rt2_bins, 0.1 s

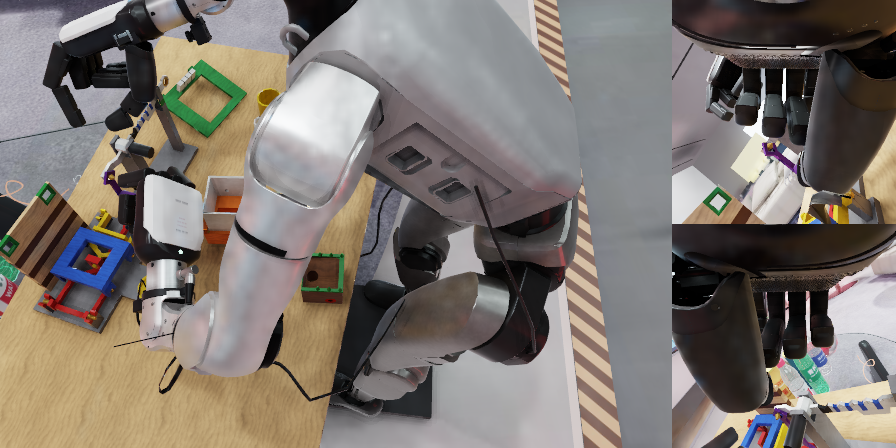R 334 -20 375, 2 68 -73, 96 18 20, 26, tips 6 95 210, -10 166 199, -14 79 131, -32 79 122, -51 87 115. L 298 28 264, 57 -35 -75, 18 94 -30, 26, tips -57 -98 195, -70 -169 185, -50 -79 119, -66 -78 108, -83 -83 96. Camera -54 359 879, 8 -48 -87, -99 -17 0

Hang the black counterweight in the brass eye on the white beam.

0 121 118 125 119 125 128 170 128 128 128 128 128 128 128 128 128 128 128 128 128 128 128 128 128 128 128 128 128 172 128 128 128 128 128 128 128 128 128 128 128 128 128 128 128
